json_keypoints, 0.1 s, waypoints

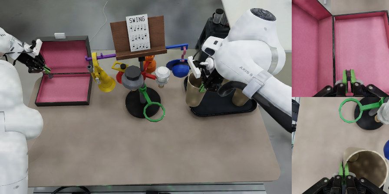R 471 -227 295, -1 25 -97, 97 24 5, 5. L 725 496 118, 1 -50 -87, -100 -1 0, 9. Camera -1 -8 982, 54 0 -84, -2 -100 -1
{"right": {"points": [471.8, -257.3, 411.6, 458.6, -230.0, 294.8, 482.5, -224.2, 296.1]}, "left": {"points": [724.1, 556.5, 221.9, 710.4, 496.4, 118.0, 739.3, 496.5, 118.1]}}

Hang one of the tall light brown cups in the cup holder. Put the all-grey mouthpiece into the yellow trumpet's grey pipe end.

{"right": {"points": [460.1, -241.1, 421.0, 449.4, -214.6, 304.0, 468.6, -209.2, 305.2]}, "left": {"points": [723.4, 556.6, 222.5, 714.5, 497.0, 118.2, 735.0, 497.3, 118.3]}}
